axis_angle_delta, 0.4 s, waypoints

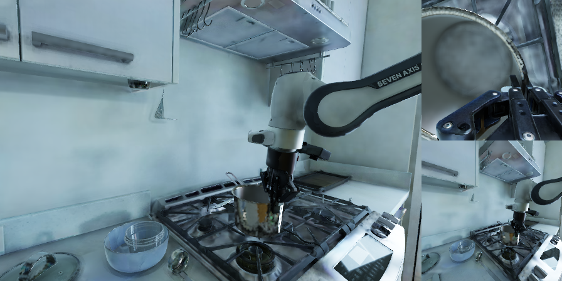R 395 358 174, 11 1 -99, -99 -2 -11, 7. Camera -55 714 401, 93 -35 -10, -35 -94 3

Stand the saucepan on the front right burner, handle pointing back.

position: 4.9 -14.2 -0.5; rotation: -0.04 0.06 1.00 6.8; gripper: 0.0
